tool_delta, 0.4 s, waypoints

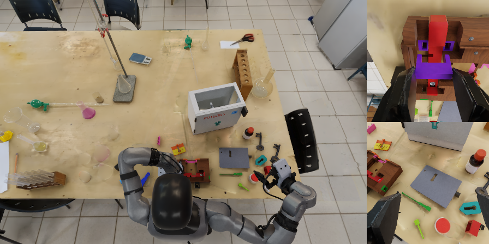R 318 774 179, -41 61 68, 86 2 51, 80. L -16 953 189, 26 97 -2, -2 2 100, 36. Camera 1024, -1 90 44, 100 1 0

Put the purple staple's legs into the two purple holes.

R500500500 L501503508500500500488
